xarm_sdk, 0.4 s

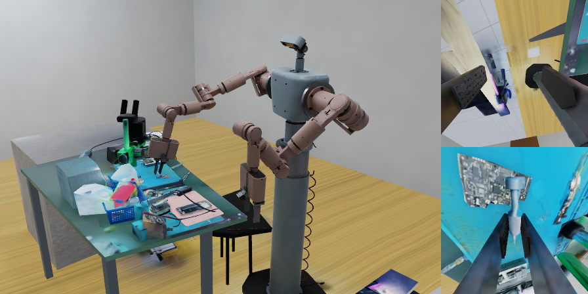R 655 -267 46, 25 -9 -96, 97 8 25, 16. L 422 417 119, 0 -1 -100, 0 -100 1, 82. Camera 982 1617 873, -32 -88 -34, -94 34 0
right.set_servo_cartesian([654.6, -267.5, 45.7, 165.6, 6.0, 93.3])
right.set_gripper_position(166)
left.set_servo_cartesian([422.2, 417.3, 118.6, 179.4, -0.1, 0.3])
left.set_gripper_position(850)

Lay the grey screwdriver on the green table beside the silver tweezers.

right.set_servo_cartesian([653.2, -266.5, 58.1, 165.7, 6.1, 93.4])
right.set_gripper_position(0)
left.set_servo_cartesian([422.1, 417.3, 118.5, 179.5, -0.1, 0.3])
